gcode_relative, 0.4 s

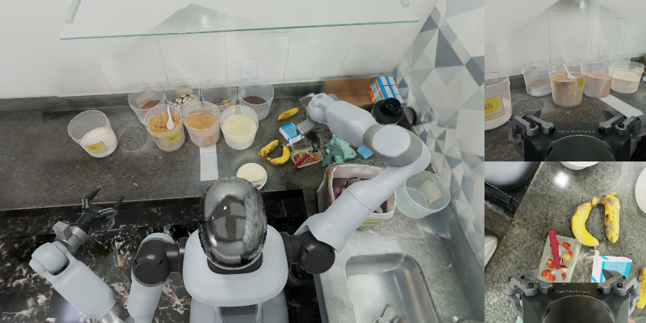R 512 -331 320, 16 0 -99, 85 51 14, 102. L 301 462 371, 89 -38 -26, -40 -92 -1, 102. Camera -187 -7 1390, 50 -3 -86, -6 -100 0

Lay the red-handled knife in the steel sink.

T1 G91 G1 X-7.4 Y-11.6 Z1.7 A-6.9 B3.6 C5.9 S101.8
